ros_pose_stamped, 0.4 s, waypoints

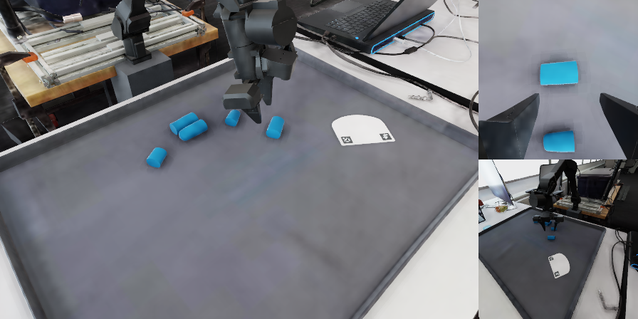R 473 38 62, 27 14 -95, 46 -89 0, 62. Camera 842 -363 466, -52 47 -71, 66 75 1
pose: {position: {x: 0.4726, y: 0.0376, z: 0.0618}, orientation: {x: -0.960, y: -0.232, z: -0.150, w: 0.035}}
gripper: {position: 0.0624}

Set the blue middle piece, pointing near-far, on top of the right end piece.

pose: {position: {x: 0.4916, y: 0.0594, z: 0.0572}, orientation: {x: -0.948, y: -0.277, z: -0.148, w: 0.044}}
gripper: {position: 0.0626}
